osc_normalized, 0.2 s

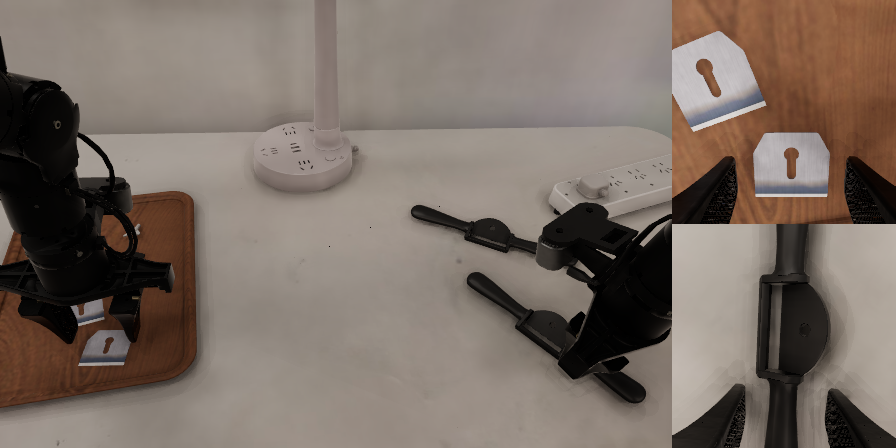R 341 -268 19, 19 16 -97, 62 -78 0, 42. L 363 207 32, 4 0 -100, 2 -100 0, 55. Camera -5 -20 468, 77 -1 -64, -1 -100 0

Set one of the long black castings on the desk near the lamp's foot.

[-0.002, -0.001, -0.002, 0.000, 0.000, 0.000, 0.17, 0.000, 0.000, 0.000, 0.000, 0.000, 0.000, -0.08]
